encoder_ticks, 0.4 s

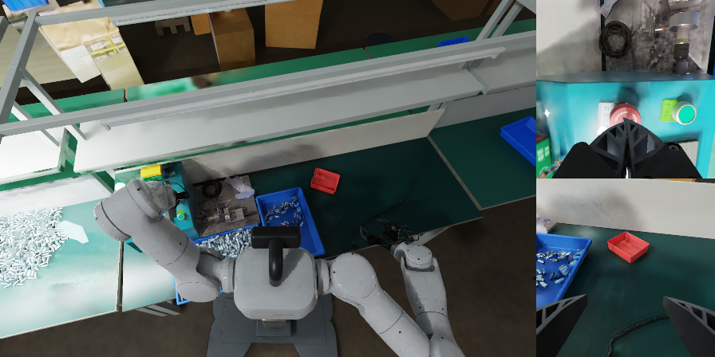R joints 5 50 -30 -121 51 8 34, 262 -407 221, 76 33 -56, 39 -92 -1, 80. L joints 104 69 -58 -126 -66 -3 -4, 354 420 277, 43 12 -90, -86 -23 -44, 0. Camera -166 8 1314, 52 2 -85, 1 -100 -1
2102,2617,1704,670,2629,2135,2438,80,3235,2830,1388,611,1292,2013,2001,0

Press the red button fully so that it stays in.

2102,2617,1704,670,2629,2135,2438,80,3171,2865,1415,575,1294,1997,1975,51
